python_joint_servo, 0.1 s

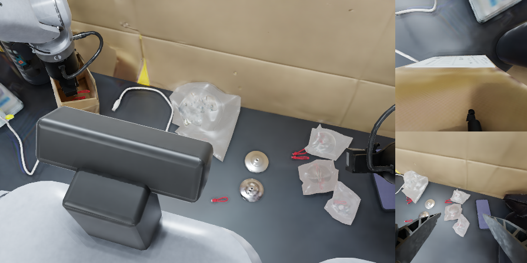R joints -42 12 18 -132 97 30 -19, 353 -288 200, 54 16 -83, 28 -96 0, 82. L joints -18 -45 65 -83 106 -33 28, 412 342 63, -1 0 -100, 79 61 0, 7. Camera -33 -76 857, 46 13 -88, 27 -96 0
right.servo_j([-0.737, 0.204, 0.308, -2.307, 1.689, 0.523, -0.328])
right.gripper.move(0.082)
left.servo_j([-0.306, -0.787, 1.142, -1.440, 1.844, -0.578, 0.484])
left.gripper.move(0.007)

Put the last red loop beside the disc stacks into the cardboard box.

left.servo_j([-0.302, -0.787, 1.138, -1.445, 1.838, -0.577, 0.469])
left.gripper.move(0.018)
